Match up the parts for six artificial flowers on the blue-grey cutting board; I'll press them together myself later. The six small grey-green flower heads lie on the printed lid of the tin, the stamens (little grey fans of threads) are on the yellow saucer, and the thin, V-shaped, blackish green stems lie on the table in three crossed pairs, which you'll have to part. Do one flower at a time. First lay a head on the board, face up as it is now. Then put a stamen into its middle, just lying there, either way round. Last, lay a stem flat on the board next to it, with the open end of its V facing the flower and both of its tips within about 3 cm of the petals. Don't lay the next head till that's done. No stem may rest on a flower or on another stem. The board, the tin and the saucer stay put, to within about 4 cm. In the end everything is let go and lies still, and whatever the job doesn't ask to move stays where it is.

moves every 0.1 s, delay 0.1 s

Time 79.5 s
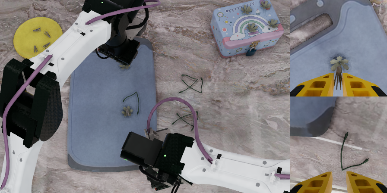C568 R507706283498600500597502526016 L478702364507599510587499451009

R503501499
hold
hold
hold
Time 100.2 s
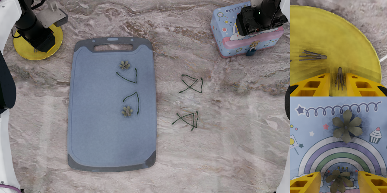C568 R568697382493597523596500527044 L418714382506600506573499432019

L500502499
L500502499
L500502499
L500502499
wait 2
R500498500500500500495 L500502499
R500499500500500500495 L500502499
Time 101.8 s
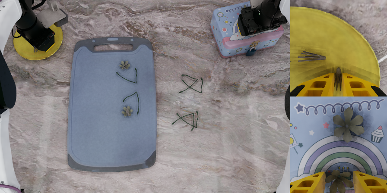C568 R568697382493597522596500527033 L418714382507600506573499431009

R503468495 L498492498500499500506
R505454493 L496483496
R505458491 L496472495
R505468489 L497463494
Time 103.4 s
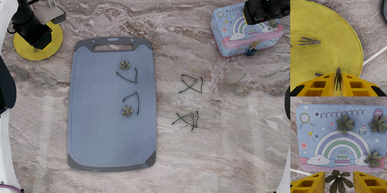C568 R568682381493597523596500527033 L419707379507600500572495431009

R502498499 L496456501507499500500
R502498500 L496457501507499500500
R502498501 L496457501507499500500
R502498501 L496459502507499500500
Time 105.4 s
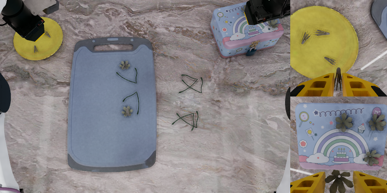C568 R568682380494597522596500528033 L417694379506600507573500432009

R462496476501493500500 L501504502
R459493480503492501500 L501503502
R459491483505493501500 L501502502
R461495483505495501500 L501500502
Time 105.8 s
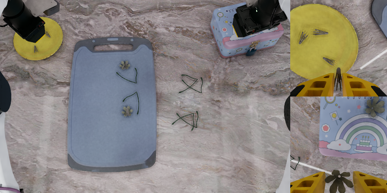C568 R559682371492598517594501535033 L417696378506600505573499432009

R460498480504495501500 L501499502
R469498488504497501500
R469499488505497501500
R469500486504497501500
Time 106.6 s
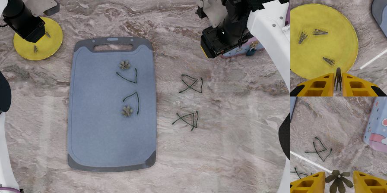C568 R538681358488598516587502548033 L417696378506600505573499432009

R464506481504497500500
R471504486504498500500
R470503486504497501500
R470504485504498501500
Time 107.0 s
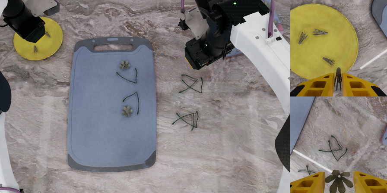C568 R529683352488598515584502554033 L417696378506600505573499432009

R466507480504497501500
R472505484504498501500
R470505484504498501500
R470505484504498501500
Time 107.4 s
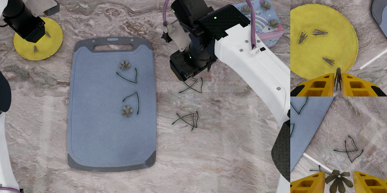C568 R520685346487598515581502559033 L417696378507600505573499432009

R465507480504497501500
R472506484503498501500
R471505484503498501500
R470506484503498501500
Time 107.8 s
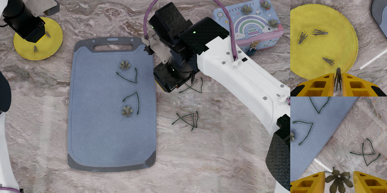C568 R510686340486598514577502564033 L417696378507600505573499432009

R465508480503497501500
R472508484503498501500
R471511483502498501500
R471514483502498500500
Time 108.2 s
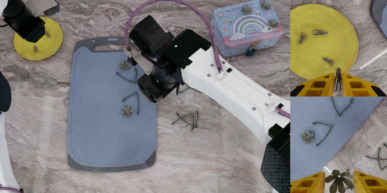C568 R501686334484598515573502568033 L417696378507600505573499432009

R465517479502497500500
R471517483
R470519483501498499500
R469522485500498499500
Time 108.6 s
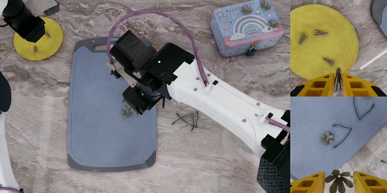C568 R492686327482597515569502573033 L417696379507600505573499432009

R463524482500497498500
R467519487
R465515486502498500500
R464514486502498501500
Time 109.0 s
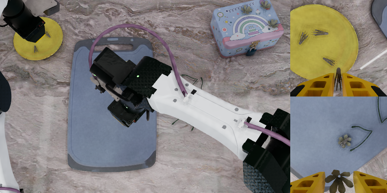C568 R484690321483598512565502576033 L417696379507600505573499432009

R459517482502497500500
R467518485
R468519484501498499500
R468518484501498499500
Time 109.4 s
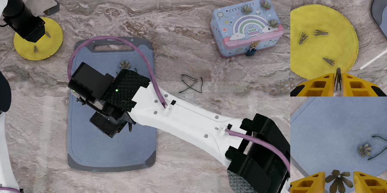C568 R474691315481597512560502580033 L417696379507600505573499432009

R461518481501497500500
R471518482
R473524480500497498500
R472529482500497497500
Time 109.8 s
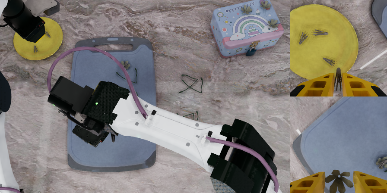C568 R464692310478597512556502583033 L417696379507600505573499432009

R465533481501496497500
R467543480500495497500
R474550483500495497500
R484542492501497498500
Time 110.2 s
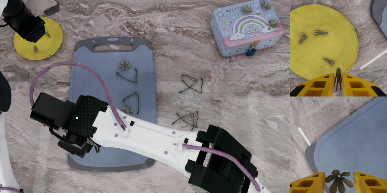C568 R455699305479597510550502586033 L417696379507600505573499432009

R486535499
R488531500
R490533500
R493539499
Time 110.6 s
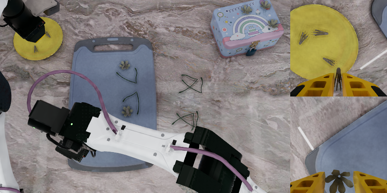C568 R452704305478597510549502587033 L417696379507600505573499432009

R496538497500499497500
R498534497500499496500
R499529496500499497500
R499525497
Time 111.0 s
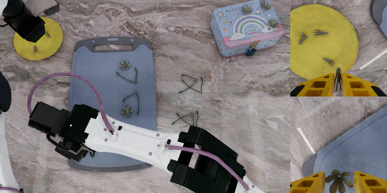C568 R451708305478597510549502587033 L417696379507600505573499432009

R498523497
R499523496
R500522496500499497514
R501517496500499497512
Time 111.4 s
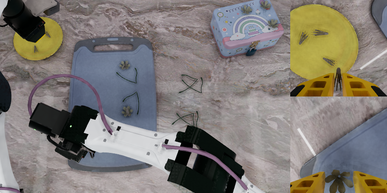C568 R451710305478597510549502587035 L417696379507600505573499432009

R501499497501499499507
R502483498
R508466501501493499500
R513453502500486498500
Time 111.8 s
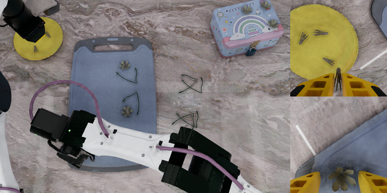C568 R451714304480598510548501588045 L417696379507600505573499432009

R512453503500487499500
R520447504499484500495 L504500493
R531444506498482500495 L508500486
R530446508498485500492 L508500484
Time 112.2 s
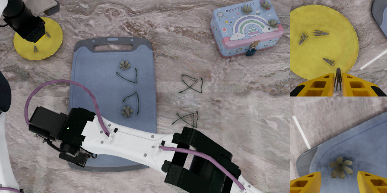C568 R454710304484598508534498594042 L417698378507600505573498432009

R536454509497484500492 L512488475502498500500
R540467506496482498492 L516476471506497500500
R542475502495482497492 L517472469508496500500
R542477503496482497492 L518473470508496500500
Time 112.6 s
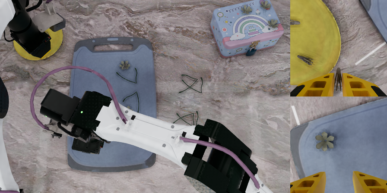C568 R462703309485599507518496598030 L421702368507600499573494432009

R540475504496481499492 L517480469508495500500
R540474505497481500492 L517487464506495500500
R529473502497486501493 L512488475505495501500
R528474502497486501500 L512486476506495501500
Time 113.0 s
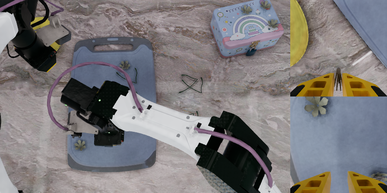C568 R473703312490599503501497600019 L427699357507600501574495433009

R530476501497485501500 L512487472506495501500
R538478502496483500500 L514489460504494501500
R530476502497488501500 L510487472504495501500
R529475503497487501500 L510487473505495501500
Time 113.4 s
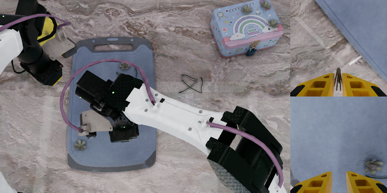C568 R481703314492600502487497599016 L432699347507600501575495434009

R531477501497485501500 L510490470505494501500
R538479501497483499500 L512493459504494501500
R531478500497488500500 L509490470504495502500
R530477500497487500500 L508491472504494502500
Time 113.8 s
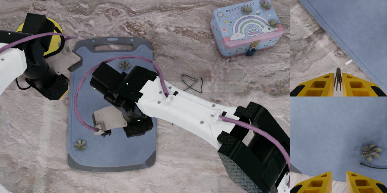C568 R489703318494600501473498596016 L437698337508600502576495435009

R533478500498485500500 L508493470504494502500
R540479501498483499500 L510496458503493502500
R533479500498488500500 L507494468503495502500
R531480501499487500500 L506493470504494502500
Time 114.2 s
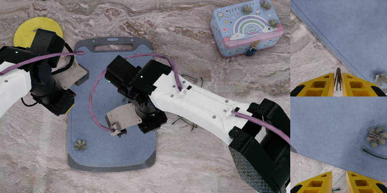C568 R496703320496600500460499592016 L441698327508600503577496437009

R533483501499485499500 L506495467503493502500
R538485503500484498500 L508498458502493502500
R531484503500488499500 L506496468503494502500
R526487503501489500500 L503499473502493502500
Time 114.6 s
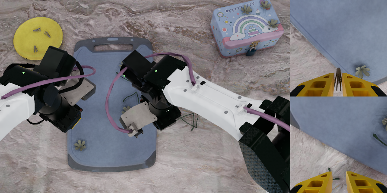C568 R504704321499600498448501585016 L447697317509600505578496438009

R521489502501489500500 L500503475502492503500
R521492503502489501500 L500506473501493503500
R518491505503491501500 L501504476502494502500
R515489505503493502500 L499502481503494502500
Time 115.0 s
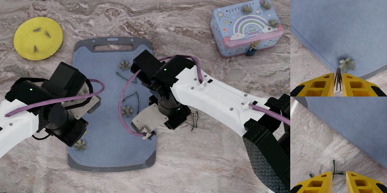C568 R510706322501600497438503578016 L449698309508600503580496440009

R511486505503495503500 L496501486503494502500
R508486504503496503500 L495503491504495502500
R507486503502497502500 L494504494504495501500
R507487502502497502500 L494506494504496501500
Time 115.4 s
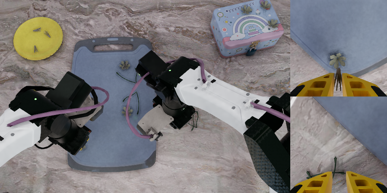C568 R512708323502600499433502574016 L451699305507600503581496442009

R507489501502497502500 L495506495504497501500
R508491501502497502500 L496506496504497501500
R507490501 L496505497505497501500
R506486502 L495503498504497501500
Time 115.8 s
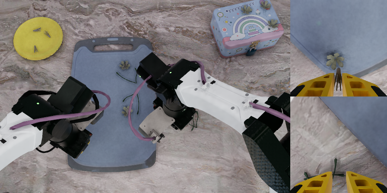C568 R512710323502600499429502571016 L451702304507600503582496443009

R506484502 L495501498504497502500
R506484502 L494499499504498502500
R507484501 L494499499504498502500
R507484501 L493499499504498502500
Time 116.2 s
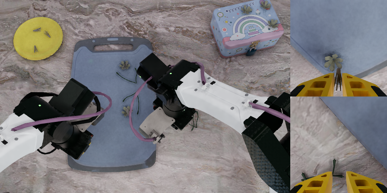C568 R512710323501600500428501570016 L451702304507600503582496443009

R506485499 L493499499504498502500
R505490497 L494499499503498501500
R504496494 L496499499
R504501494497500498500 L498500500
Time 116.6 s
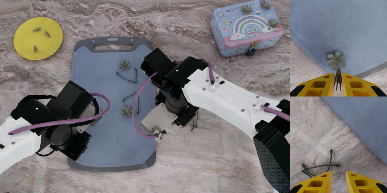C568 R513706325498600504430496571016 L450702304506600506583498444009

R504502495497500498500
R503501497
R501501499
hold
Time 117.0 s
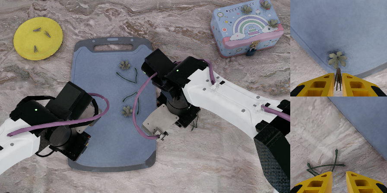C568 R514706324500600502430499571016 L450702304506600507583499445009

hold
R499501501
R498501501
R498501501
R498501501
R498501501
R498501501
R498501501
R496506504501503501500 L504505505502500499500
R494511507503505503500 L507509511504500498500
